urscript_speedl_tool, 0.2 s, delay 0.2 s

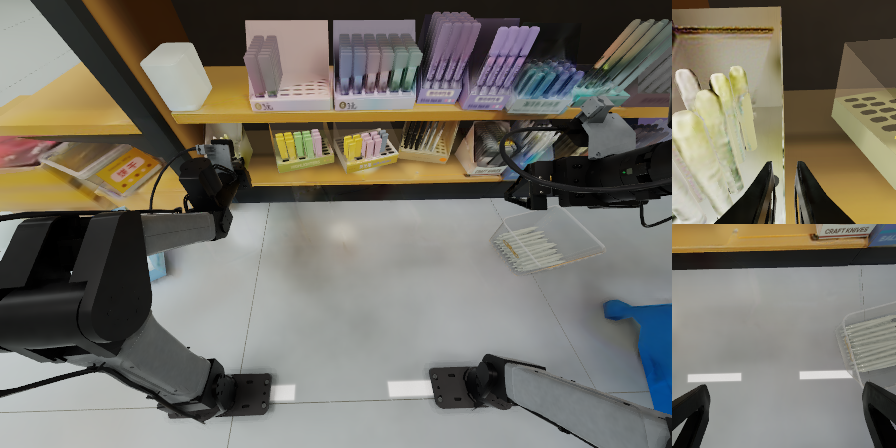R 348 272 239, 0 86 50, 100 -1 2, 98. L -276 410 478, -1 15 99, 100 1 1, 16. Camera 468, 0 84 55, 100 0 0

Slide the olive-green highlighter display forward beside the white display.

speedl(in_tool([0.000, 0.000, 0.000, 0.00, 0.00, 0.00]), a=5) # right
rq_move(0) # right
speedl(in_tool([-0.007, 0.068, -0.139, 0.00, 0.00, 0.00]), a=5) # left
rq_move(213) # left
